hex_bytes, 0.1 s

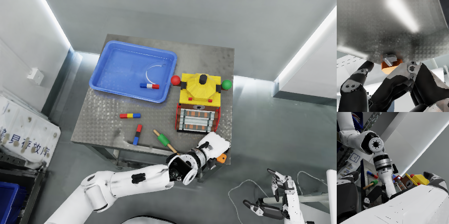R 243 623 55, -89 -15 44, 43 -64 64, 105, tips -4 64 214, -2 190 204, -15 117 145, -33 120 143, -51 125 142. L 187 792 170, 57 71 -41, 67 -12 73, 56, tips 86 87 178, 89 171 184, 74 120 126, 90 120 117, 107 125 111. Camera 799, 0 91 41, 100 0 0

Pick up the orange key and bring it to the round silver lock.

8008008008008008000008008008008008008008008008008008008008008008007FB7E98158137FB7F9E1080386A7F97F27727E9800800800800800800800800800
